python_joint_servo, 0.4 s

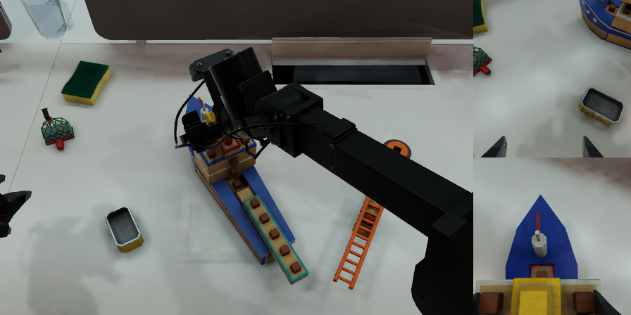R joints 37 121 106 -30 8 5, 471 34 153, 60 33 -72, 49 -87 1, 77. L joints 25 63 50 -38 40 40, 305 321 187, 67 -38 -64, -49 -87 0, 51. Camera -3 -8 719, 57 2 -82, 3 -100 0
right.servo_j([0.653, 2.103, 1.850, -0.518, 0.133, 0.081])
right.gripper.move(0.077)
left.servo_j([0.431, 1.096, 0.871, -0.667, 0.690, 0.706])
left.gripper.move(0.051)

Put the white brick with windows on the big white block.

right.servo_j([0.650, 2.082, 1.786, -0.450, 0.117, 0.089])
right.gripper.move(0.037)
left.gripper.move(0.052)
